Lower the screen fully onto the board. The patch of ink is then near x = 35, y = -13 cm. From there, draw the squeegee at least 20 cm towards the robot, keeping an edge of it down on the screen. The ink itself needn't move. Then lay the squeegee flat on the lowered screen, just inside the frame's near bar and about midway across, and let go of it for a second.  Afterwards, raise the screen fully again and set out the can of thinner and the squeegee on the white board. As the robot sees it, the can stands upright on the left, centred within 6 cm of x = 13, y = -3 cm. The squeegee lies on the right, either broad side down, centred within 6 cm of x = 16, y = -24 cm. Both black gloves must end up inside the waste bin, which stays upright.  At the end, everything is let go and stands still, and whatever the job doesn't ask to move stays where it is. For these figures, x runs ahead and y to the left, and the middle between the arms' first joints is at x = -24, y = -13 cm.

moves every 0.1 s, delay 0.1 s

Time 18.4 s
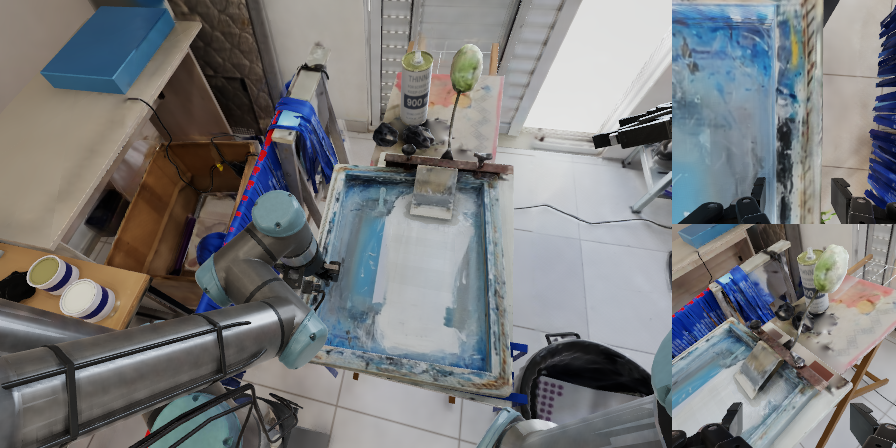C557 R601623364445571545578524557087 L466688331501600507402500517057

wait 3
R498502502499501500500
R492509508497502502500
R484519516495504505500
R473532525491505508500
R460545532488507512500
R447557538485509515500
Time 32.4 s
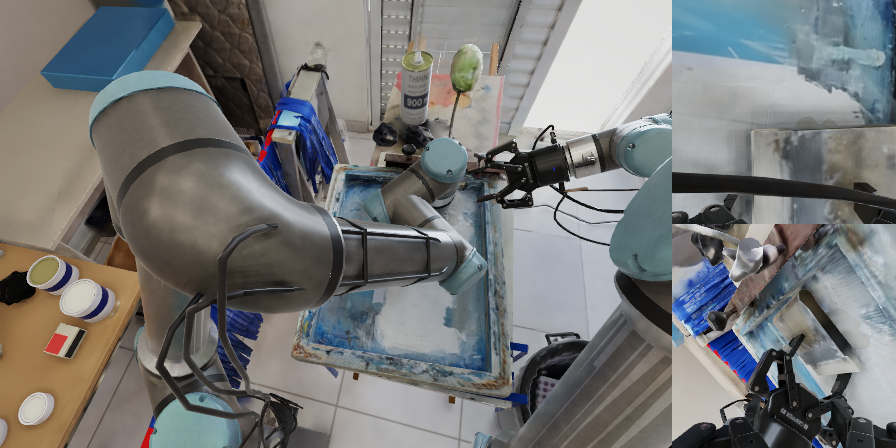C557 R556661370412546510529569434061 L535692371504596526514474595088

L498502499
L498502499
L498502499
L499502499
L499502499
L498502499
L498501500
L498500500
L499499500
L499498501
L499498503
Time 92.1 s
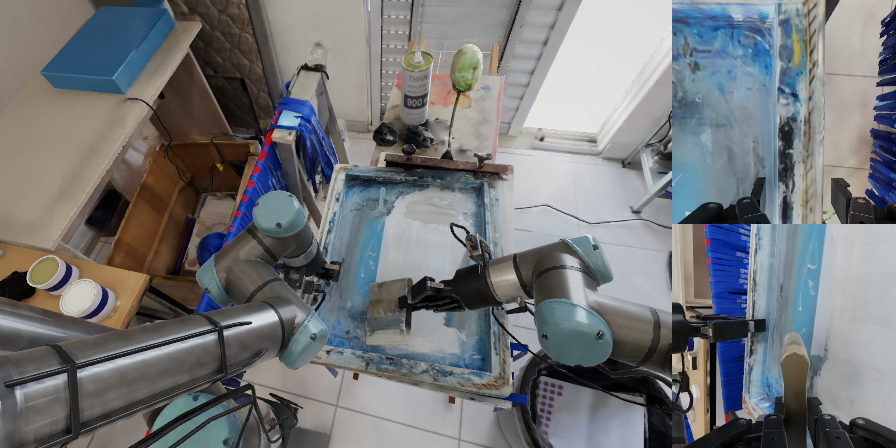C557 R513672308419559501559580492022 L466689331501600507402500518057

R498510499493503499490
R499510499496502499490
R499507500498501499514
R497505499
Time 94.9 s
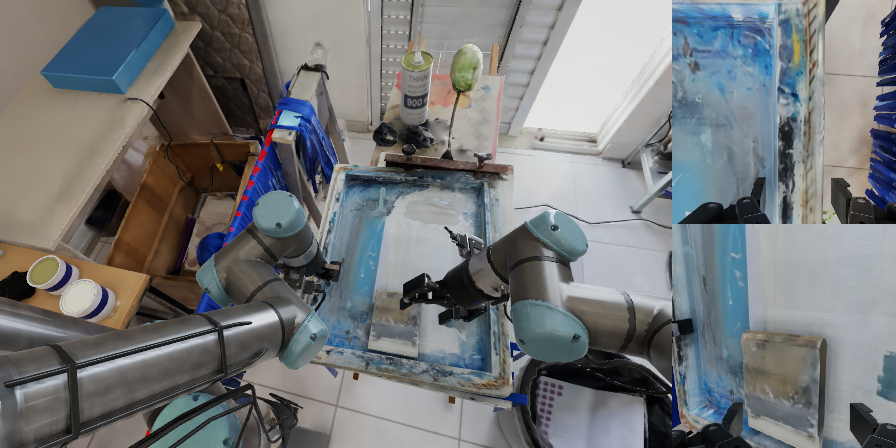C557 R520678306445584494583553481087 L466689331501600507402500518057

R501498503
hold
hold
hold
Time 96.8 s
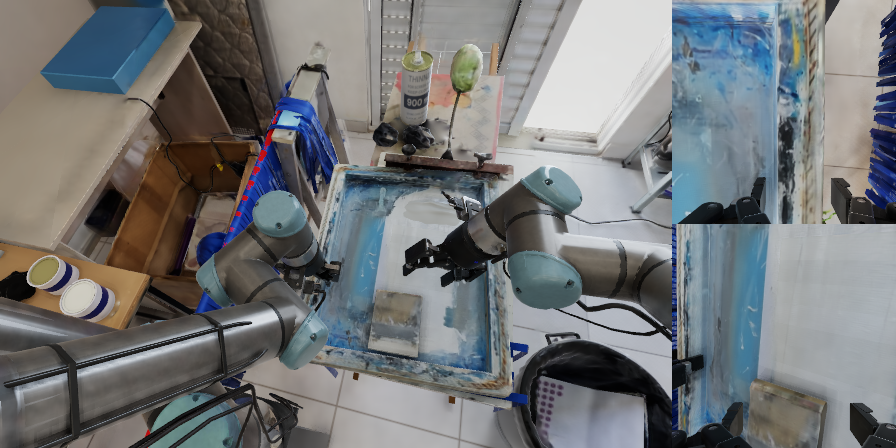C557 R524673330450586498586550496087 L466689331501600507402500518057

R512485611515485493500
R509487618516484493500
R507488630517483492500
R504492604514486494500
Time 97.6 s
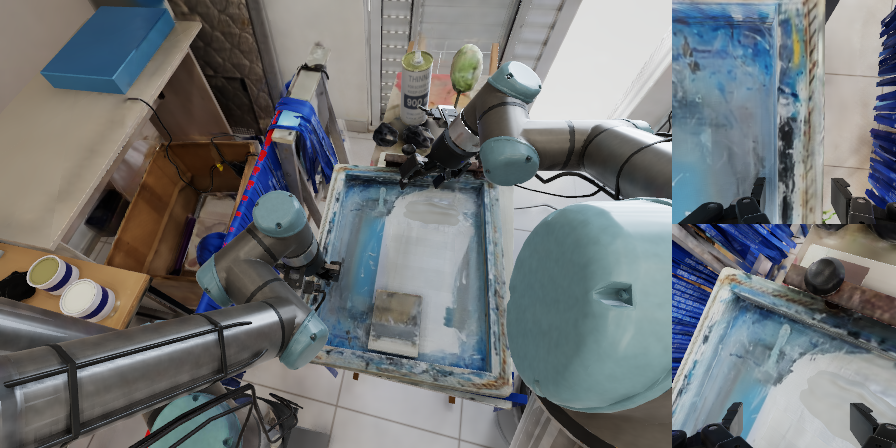C557 R527668387459591509588537530087 L466689331501600507402500518057

R494501583512488494500
R495501562509491496500
R496501540506494497500
R498501523503497498500
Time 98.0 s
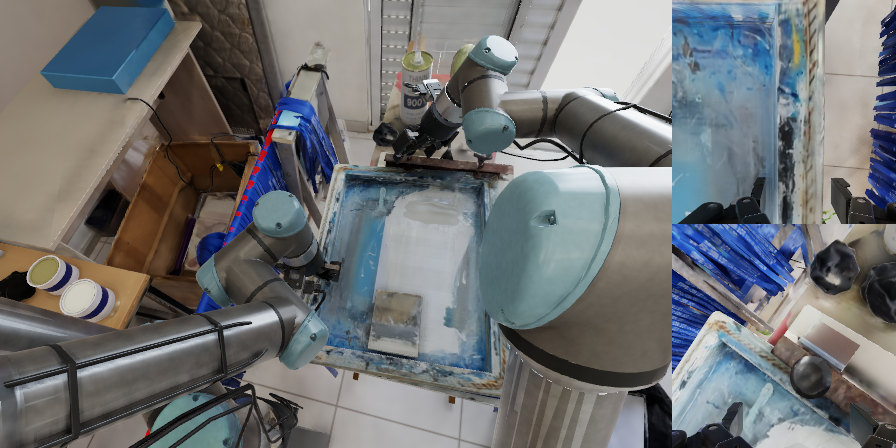C557 R526669402461591513587531539087 L466689331501600507402500518057

R499500512
R500500506
R500499503
hold
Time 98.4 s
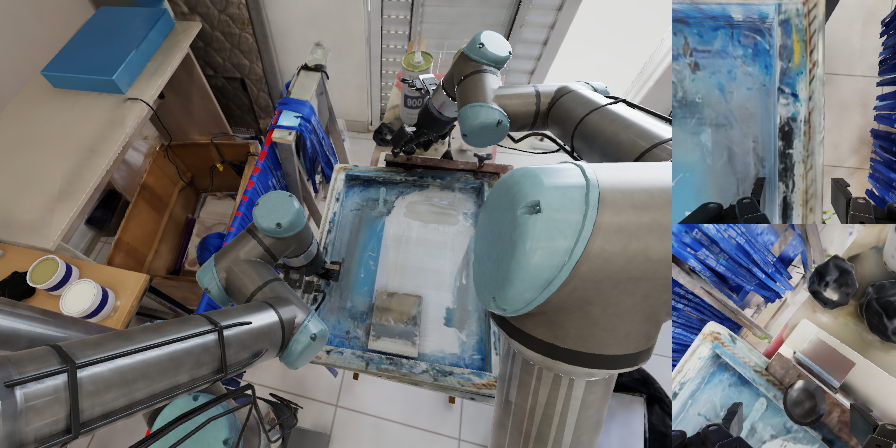C557 R525669405462591514586530541087 L466689331501600507402500518057

R500501508501499499500
R498506524503497497500
R495513548506495493500
R491521572509493489500
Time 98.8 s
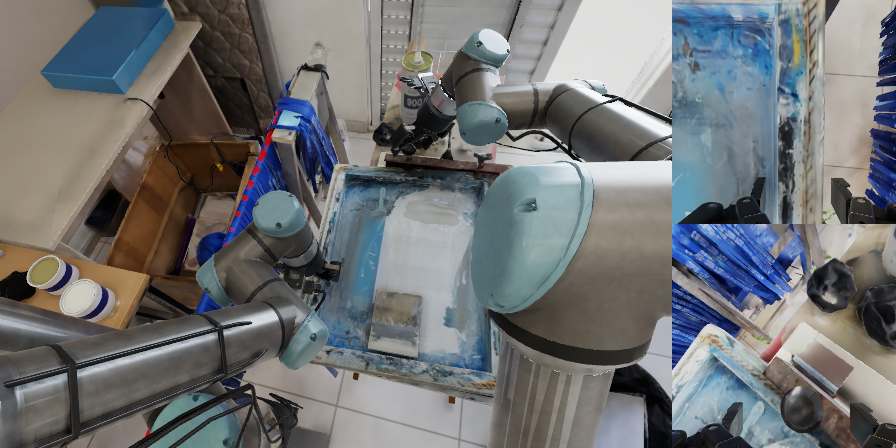C557 R525670411464592515586526543087 L466689331501600507402500518057

R486529590511492486500
R482535598513491484500
R478537596513491484500
R477536584512492485500
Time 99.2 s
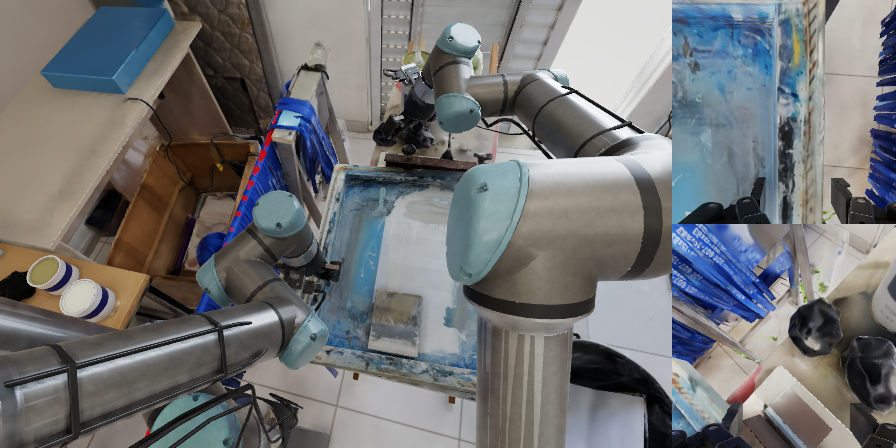C557 R521678433474594522585511551087 L466689331501600507402500518057

R481529564510494488500
R486520541507496492500
R492512523504498496500
R496506512502499498500
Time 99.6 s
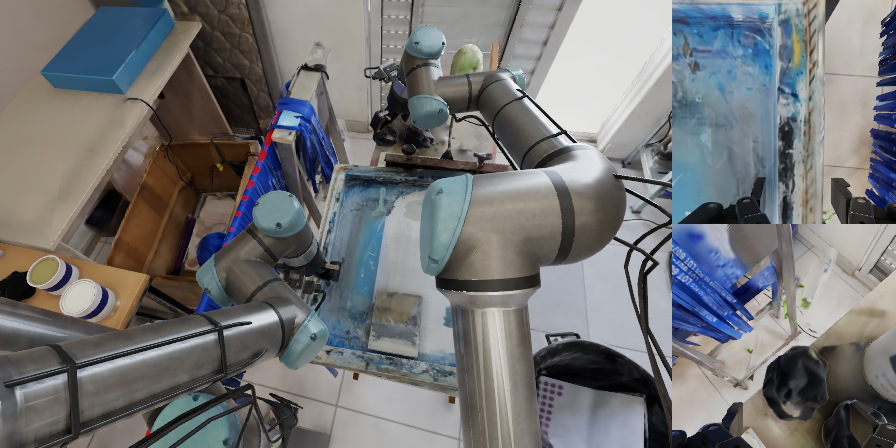C557 R517683445481594528584501555087 L466689331501600507402500518057

R498503505
R499501502
hold
hold
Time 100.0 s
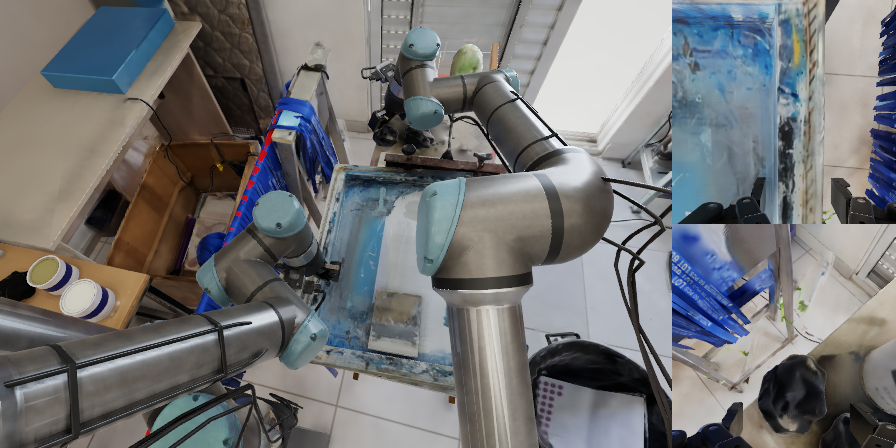C557 R517684446481594528583500555087 L466689331501600507402500518057

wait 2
R499506502
R497511504
R496516506
R496516506
R496518506
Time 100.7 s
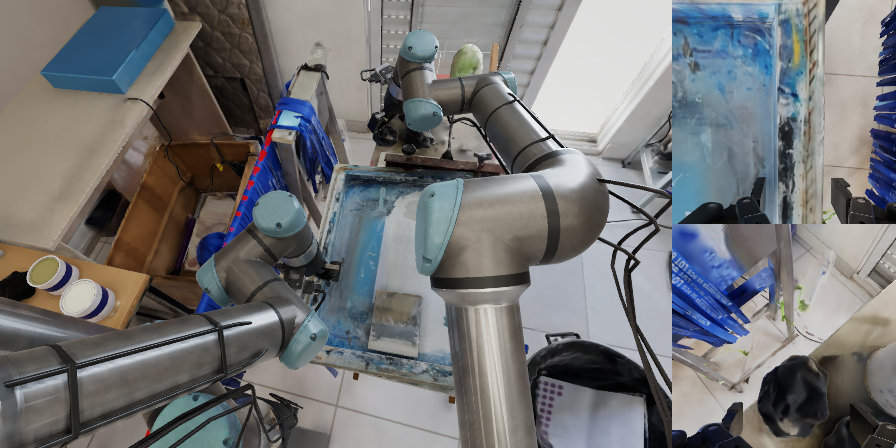C557 R516687447481594528583500555087 L466689331501600507402500518057

R496519507
R496515505
R496516506
R496516505
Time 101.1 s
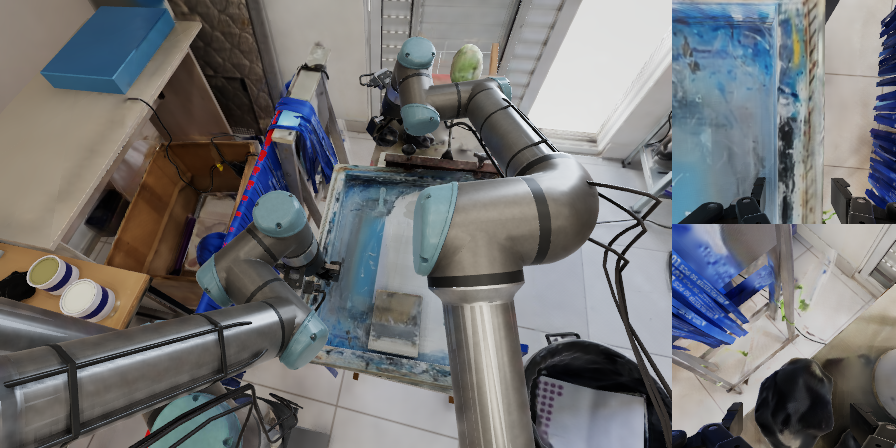C557 R515691448481594528583500555087 L466689331501600507402500518057

R496517506
R497517506
R497514505
R498511504
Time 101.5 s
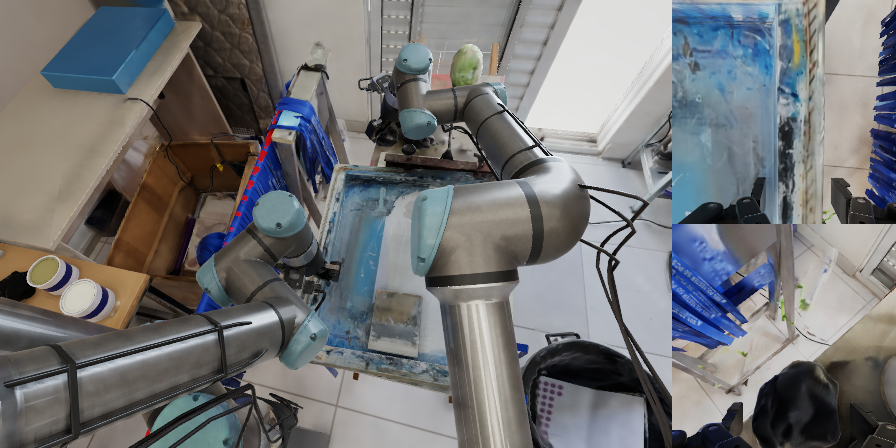C557 R514695449481594528583500555087 L466689331501600507402500518057

R498508503
R499505502500500500460
R499503502500500500460
R500501501501500500460
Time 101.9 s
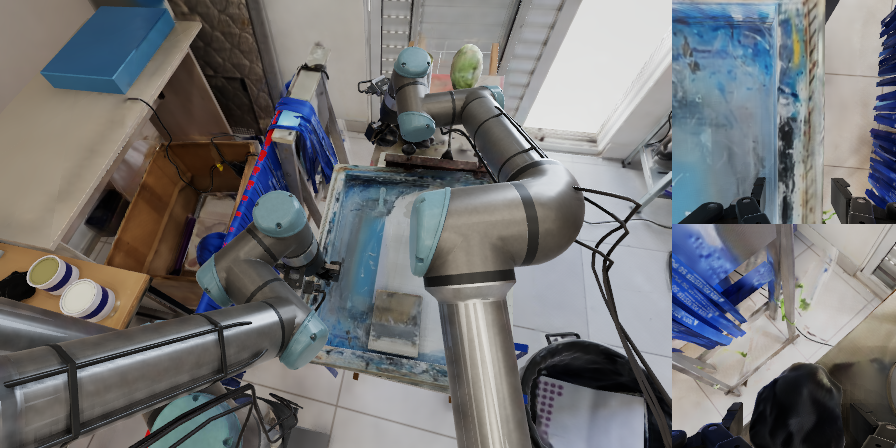C557 R514697450481594528583500555081 L466689331501600507402500518057

hold
R500498500500500500460
R500498499500500500460
R501494498500500500460
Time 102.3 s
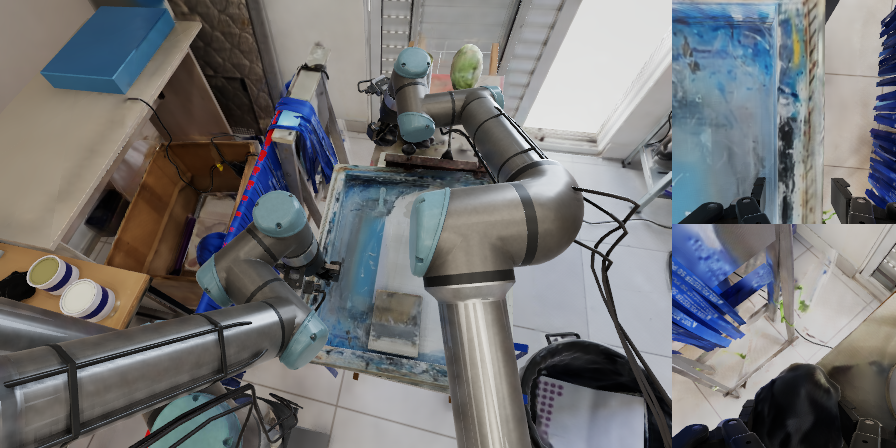C557 R514697450481594529583500555069 L466689331501600507402500518057

R501489497500500500460
R502483496
R502479496
R502483496
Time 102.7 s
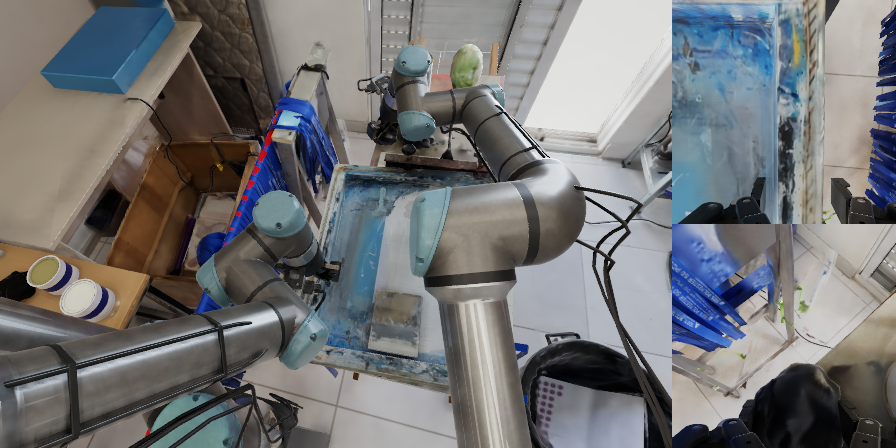C557 R514694450481594529583500555069 L466689331501600507402500518057

R503481496
R503480496
R503483497
R502488498
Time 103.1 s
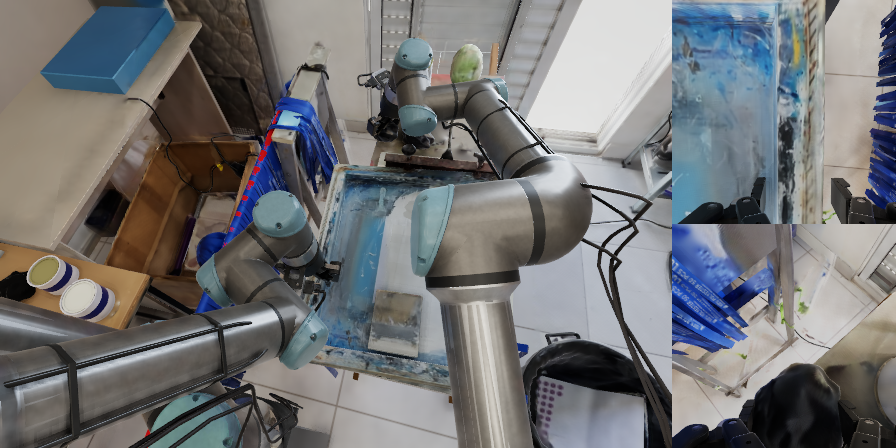C557 R514690449481594529583500555069 L466689331501600507402500518057

R502492498
R501496498
R501497499
R501498499
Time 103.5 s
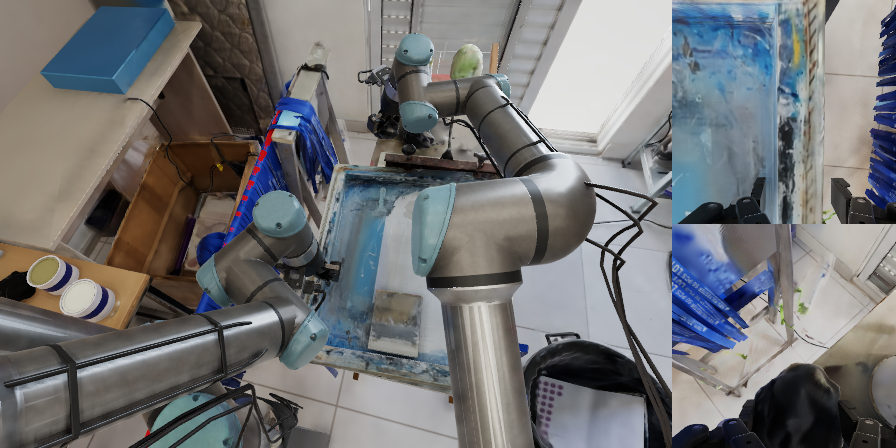C557 R514688449481594529583500555068 L466689331501600507402500518057

hold
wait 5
R502497498
R510488493499502500490
R522474485499504500490
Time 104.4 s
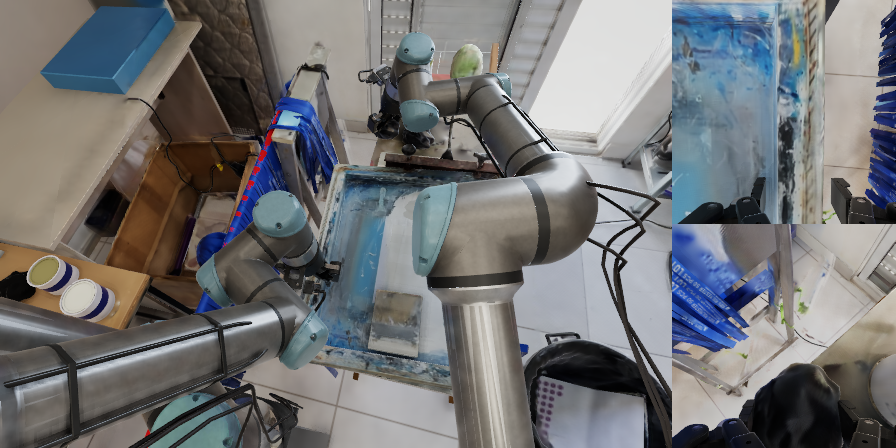C557 R515687448481594528584500555068 L466689331501600507402500518057

R535458474499506500490
R548444461498508500490
R558433446498510500490
R565426430498511500490
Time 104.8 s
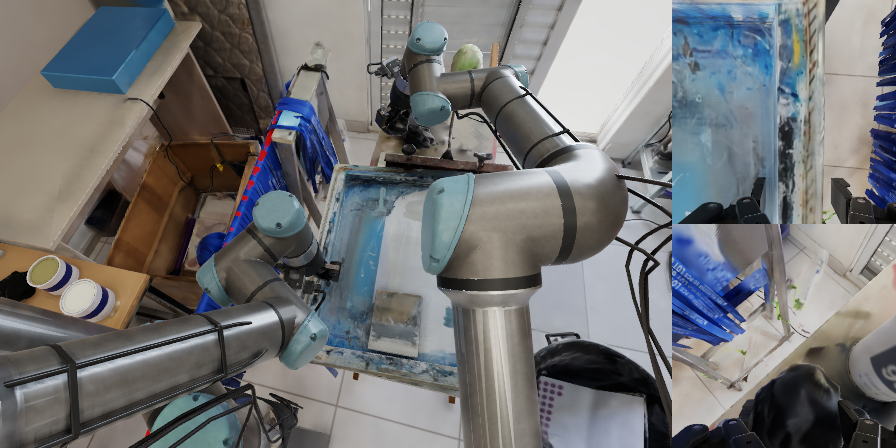C557 R526674440483594528587501550068 L466689331501600507402500518057

R568425415497512500490
R553443430498510500490
R551447421498510499490
R548452413498510499490
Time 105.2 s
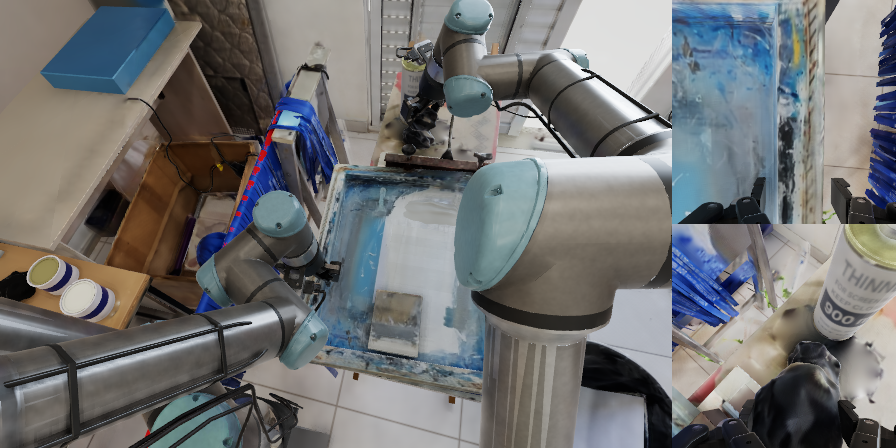C557 R540659422485595528591502542068 L466689331501600507402500518057

R547455403498511499490
R544460399498511500490
R537468403498510500490
R529477415498509500490
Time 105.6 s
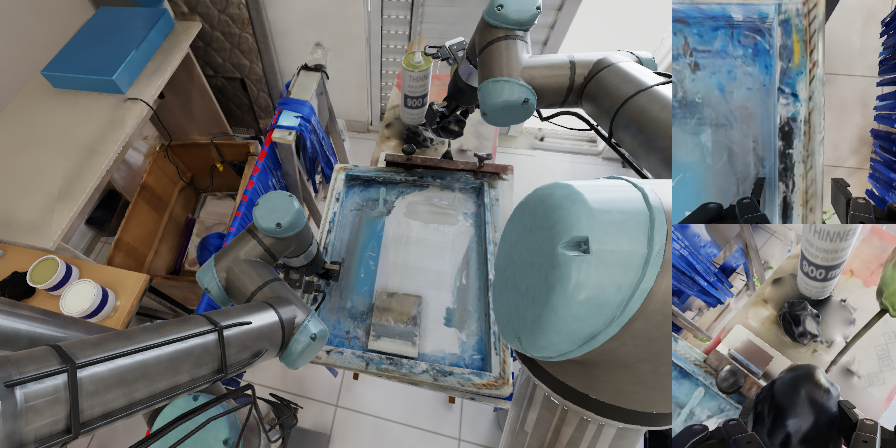C557 R550649402488595527594502535068 L466689331501600507402500518057

R521485435498507500490
R513491457499504500490
R507495475
R504498488
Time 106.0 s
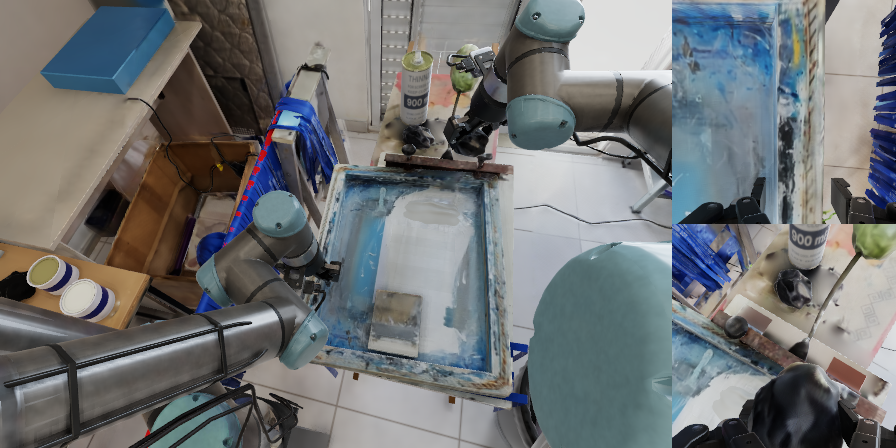C557 R555645386489596527595503530068 L466689331501600507402500518057

R502499494
R501500498
hold
hold
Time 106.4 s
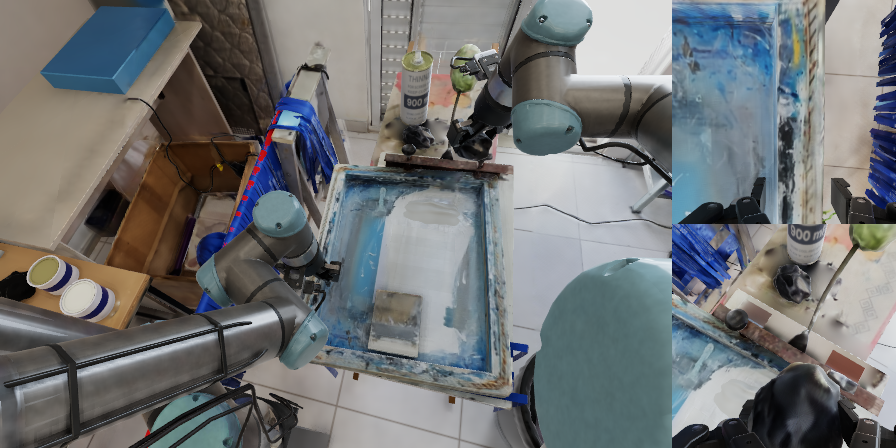C557 R555645385489596527595503530068 L466689331501600507402500518057

R510510500499501499490
R539537495497504498490
R581576483494509496490
R576573483494508497490
R610606462491512496490
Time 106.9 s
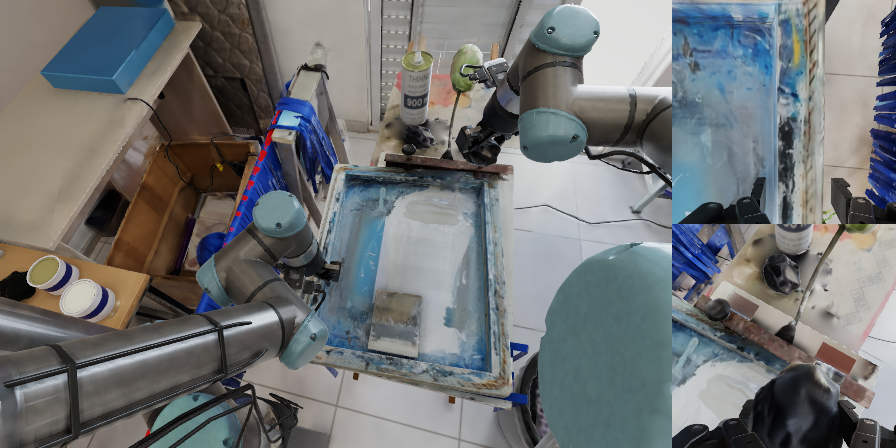C557 R567655384492597525597501525068 L466689331501600507402500518057

R586584466492509497490
R615616436489513496490
R589591445491510497490
R566569456493508498490
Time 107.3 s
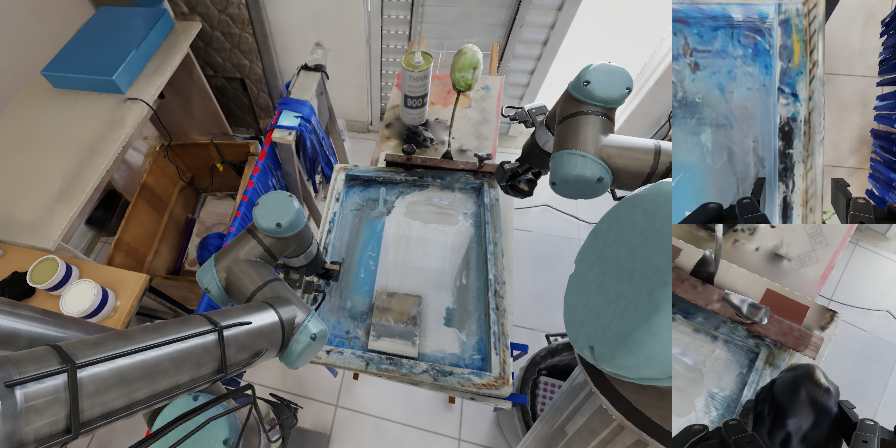C557 R591679374497598518599500516068 L466689331501600507402500518057

R584593424490511498490
R564573437492509499490
R585605392487514499490
R565583410490511500490
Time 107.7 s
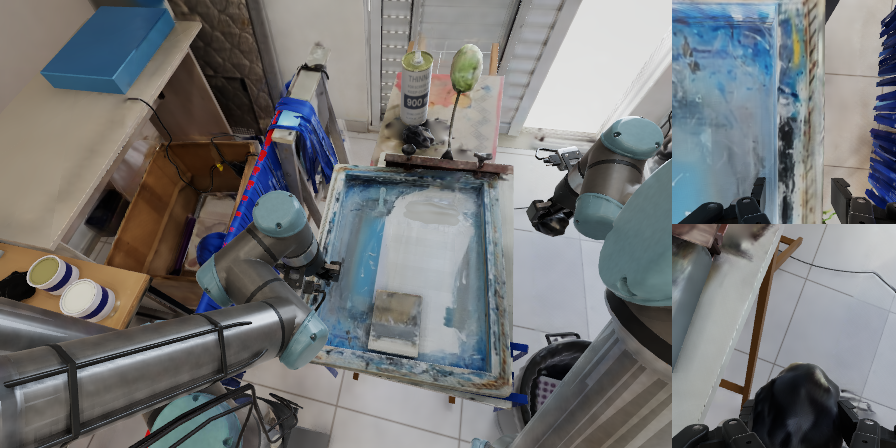C557 R609698358500599511600499508068 L466689331501600507402500518057

R547562429492508500490
R548576396489511501490
R534558417492508501490
R535575377488512502490
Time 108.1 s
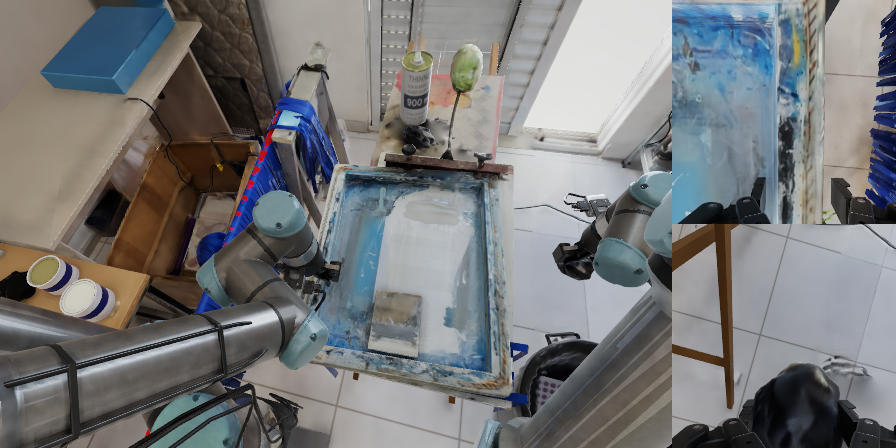C557 R624718334501600502600499499068 L466689331501600507402500518057

R524558402491510502490
R516563377489512504490
R508545407491509503490
R499545395490510504490
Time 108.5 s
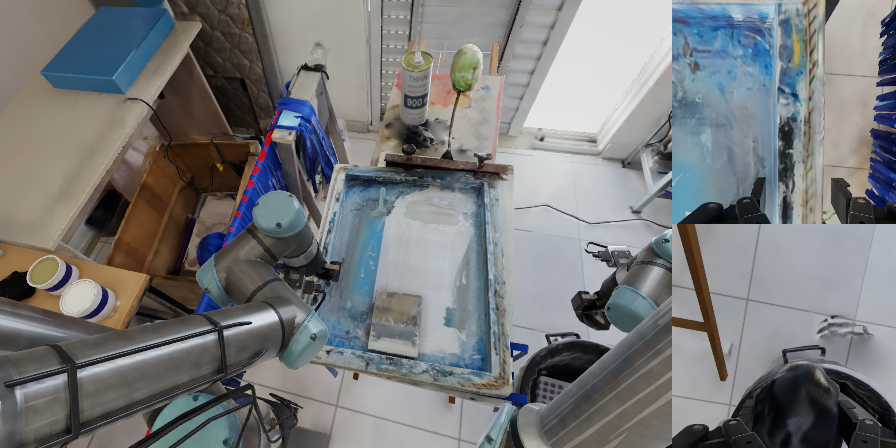C557 R629731310499600495600501491068 L466689331501600507402500518057

R491538399491510505490
R488531413492509504490
R489521437494507503490
R491512462496504502490
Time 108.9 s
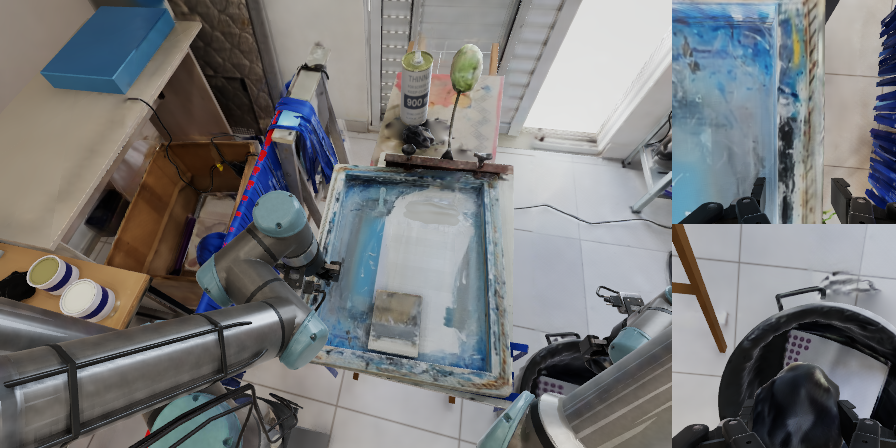C557 R628740287495599488598503482068 L466689331501600507402500518057

R495507480498502501490
R497504490
R498502495
R499502498
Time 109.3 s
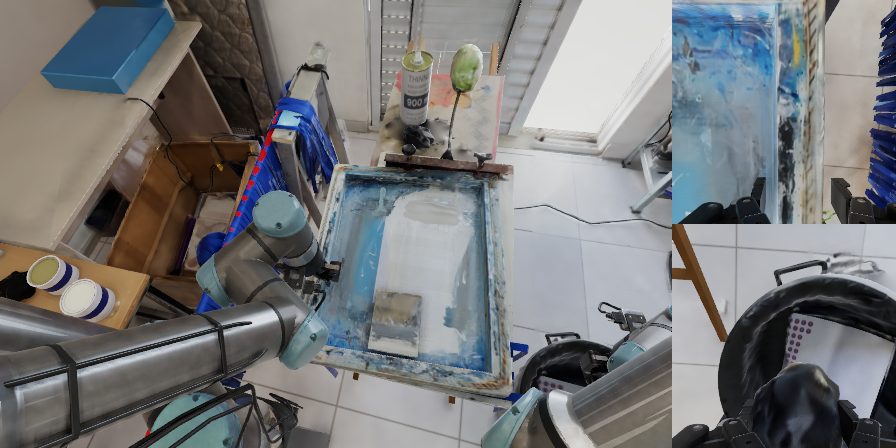C557 R627740283494599487598503481068 L466689331501600507402500518057

hold
hold
hold
hold
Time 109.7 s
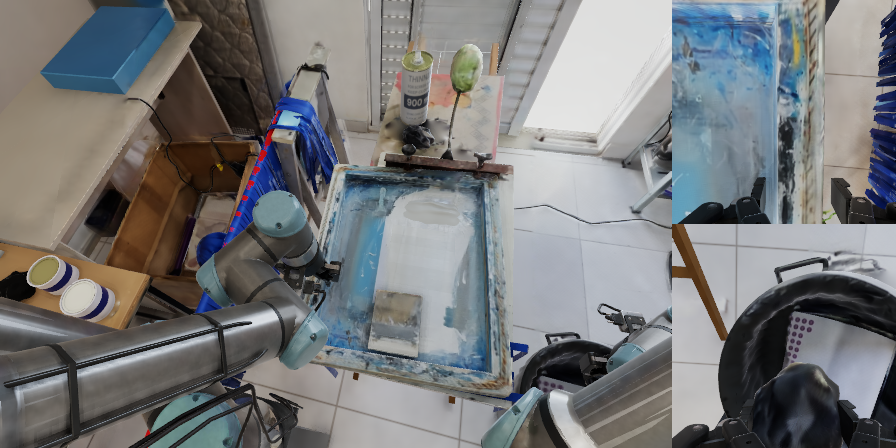C557 R626741283494599486598504481068 L466689331501600507402500518057

R503503502
R511513504501503500490
R521528508502506499490
R535547512503510498490
R544568514504514497490
R549589513504517496490
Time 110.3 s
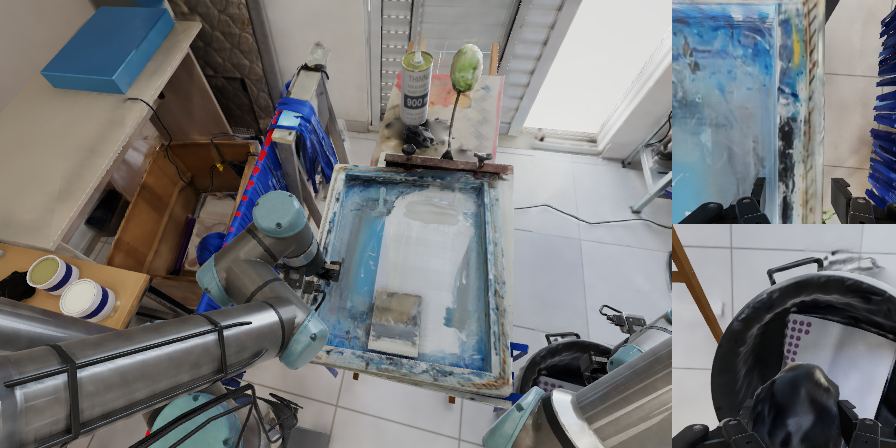C557 R633751285493599488597503474068 L466689331501600507402500518057

R549608509505520495490
R545623504505522495490
R533598501504517496490
R525604496504518496490
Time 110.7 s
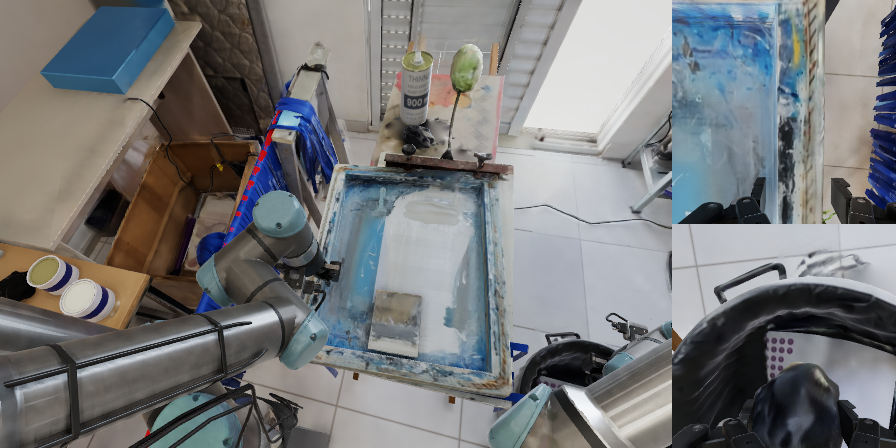C557 R643777286495600493591501459068 L466689331501600507402500518057

R516607491504518496490
R508615487505519496490
R500616484505519496490
R493607482505518496490
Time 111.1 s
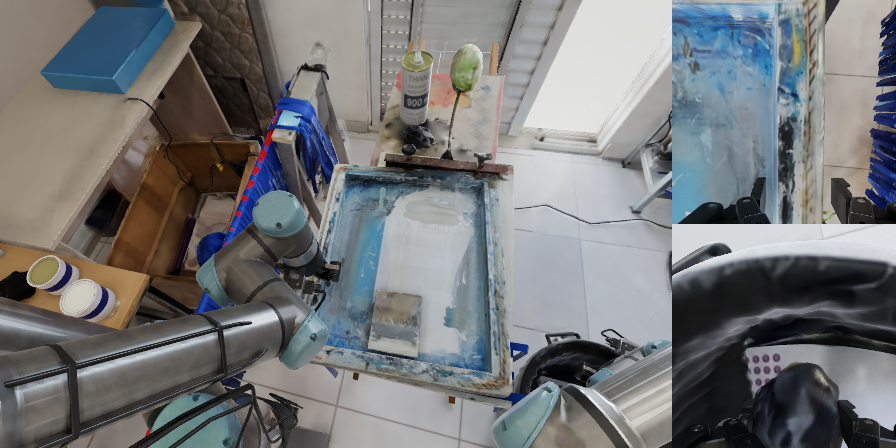C557 R646800284497600496585500447068 L466689331501600507402500518057

R489590483504515497490
R489567487503511497490
R492543491502507498490
R496525496501504499490
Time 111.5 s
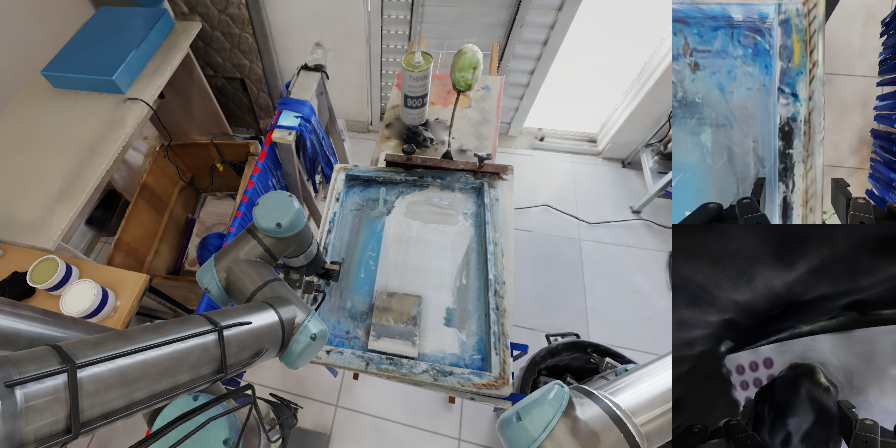C557 R642821280499600499578500437068 L466689331501600507402500518057

R499513498
R501506500
R502503501
R503501501
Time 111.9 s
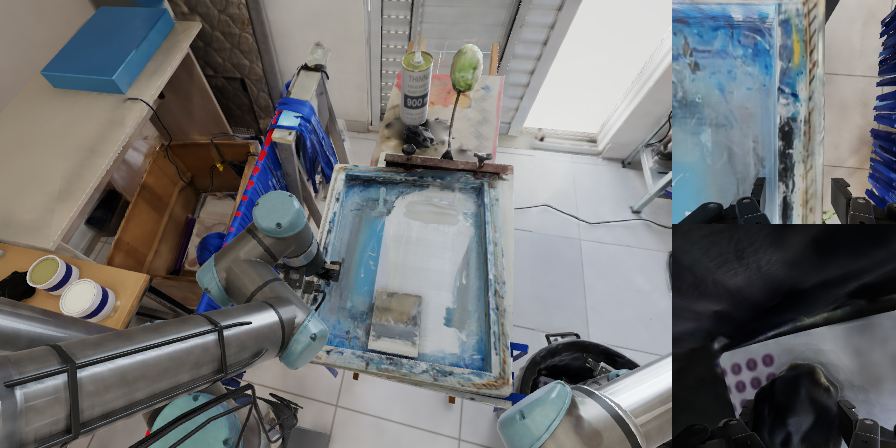C557 R642823279499600499577500436068 L466689331501600507402500518057

R503501501
R503500501
R502500501
hold
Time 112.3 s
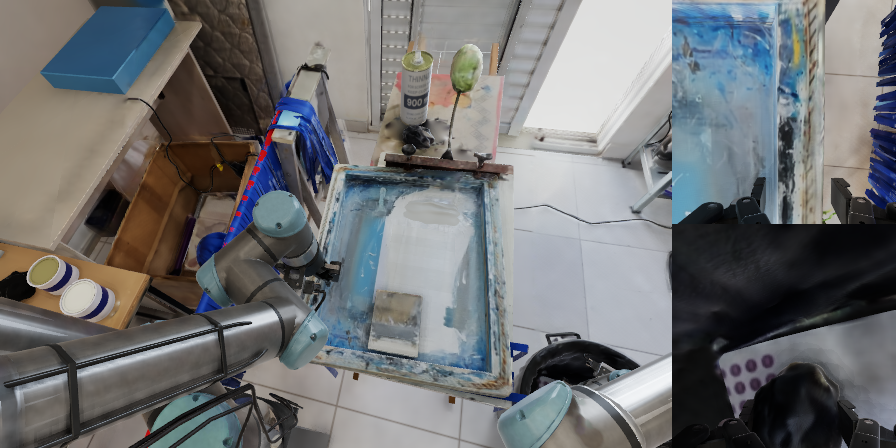C557 R642824279499600500577500436068 L466689331501600507402500518057

hold
hold
hold
R500499500500500500519
R500499500500500500519
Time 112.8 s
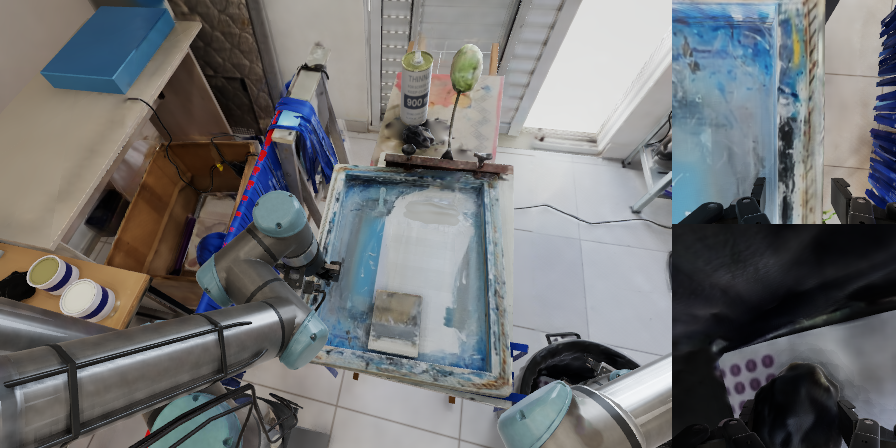C557 R642824279500600500577500436068 L466689331501600507402500518057

R500499500500500500519
R500499500500500500519
R500499500500500500518
hold
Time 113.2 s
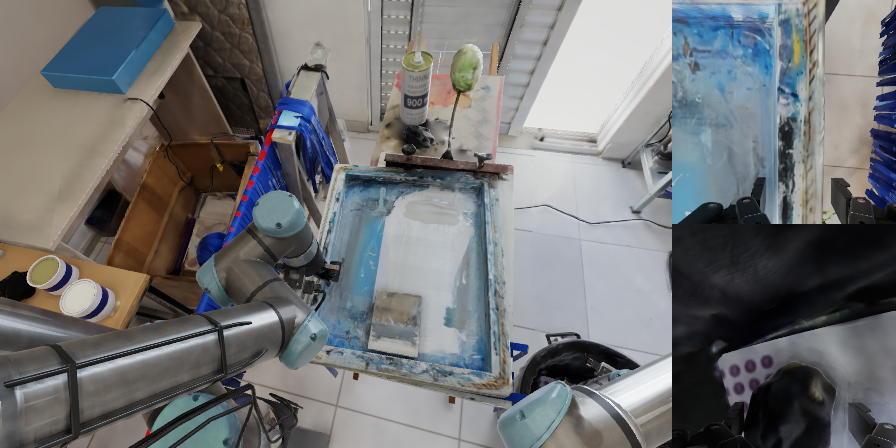C557 R643824279500600500577500436087 L466689331501600507402500518057

hold
hold
R498500499
hold
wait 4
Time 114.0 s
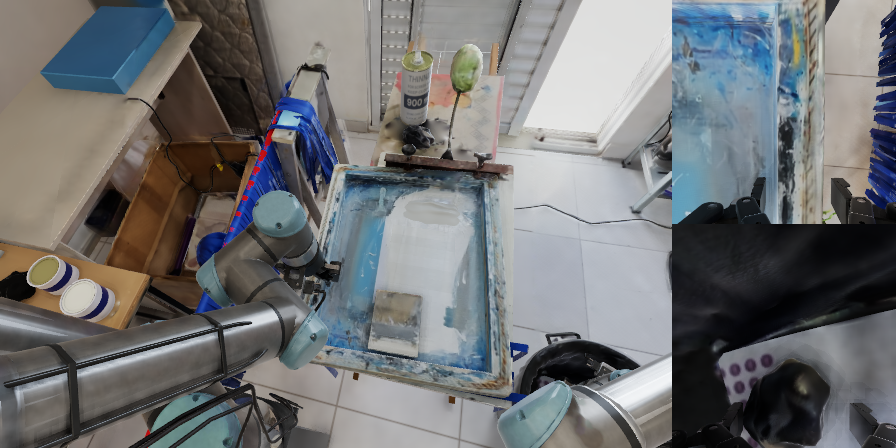C557 R643823279500600500577500436087 L466689331501600507402500518057

R502497501
R506486505500497499500
R512468510500493499500
R518446517500488498500
R521424522500483497500
R521402527500479496500
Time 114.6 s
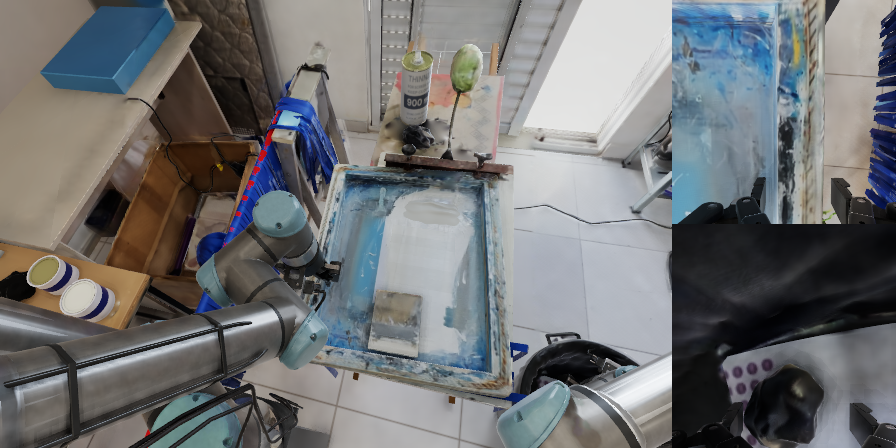C557 R646815282501600500581499441087 L466689331501600507402500518057

R517384529500475496500
R509369530500472496500
R504396523500477497500
R494390521499476496500
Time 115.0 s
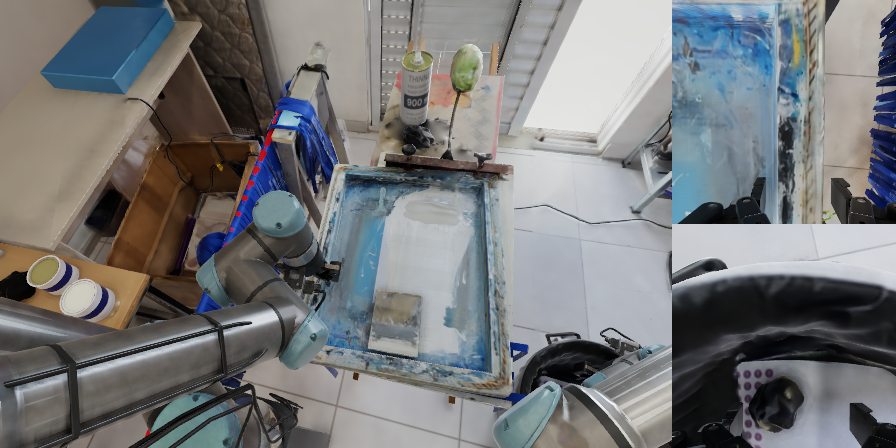C557 R650787289504600501591497459087 L466689331501600507402500518057

R484385517499474496500
R472374514499471495500
R474400509499477496500
R465399505499475496500
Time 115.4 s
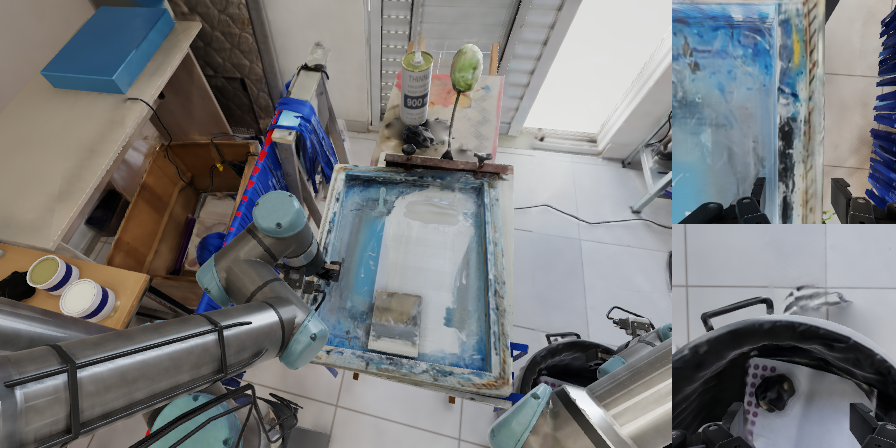C557 R646760293507600501598493480087 L466689331501600507402500518057

R457402500499475496500
R448401495499473496500
R442405490499473495500
R440415486499474496500
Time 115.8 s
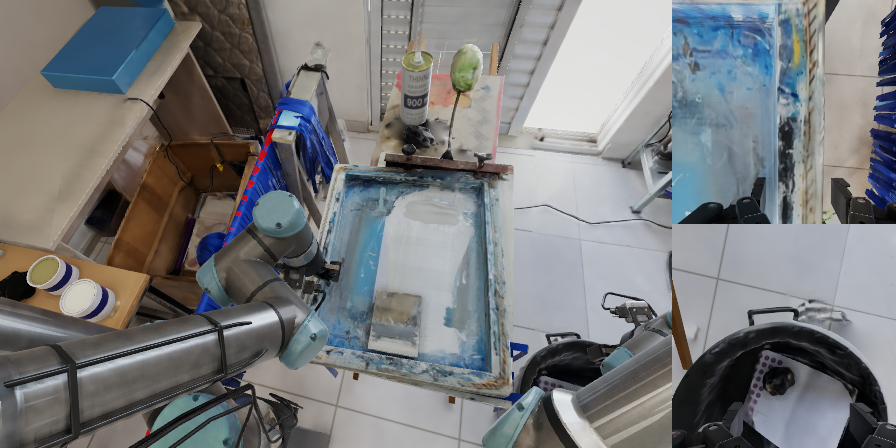C557 R636737293510599502599490500087 L466689331501600507402500518057

R443429484499477496500
R451445485499481497500
R463462487499486497500
R476477491499491498500
